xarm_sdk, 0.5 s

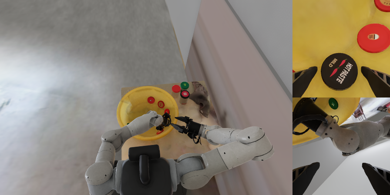R 333 -213 304, 51 85 -14, -73 51 46, 82. L 436 -189 47, 25 -44 -86, 65 -58 49, 81. Camera -124 -9 1301, 55 -3 -84, -9 -100 -3
right.set_servo_cartesian([332.6, -213.0, 304.2, 106.4, 61.3, 163.7])
right.set_gripper_position(844)
left.set_servo_cartesian([436.1, -189.3, 47.4, 150.3, 8.2, 43.4])
left.set_gripper_position(836)

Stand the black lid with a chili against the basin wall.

right.set_servo_cartesian([332.5, -213.0, 304.1, 106.3, 61.3, 163.7])
right.set_gripper_position(850)
left.set_servo_cartesian([465.5, -122.9, 117.5, 151.2, 10.0, 44.0])
left.set_gripper_position(848)
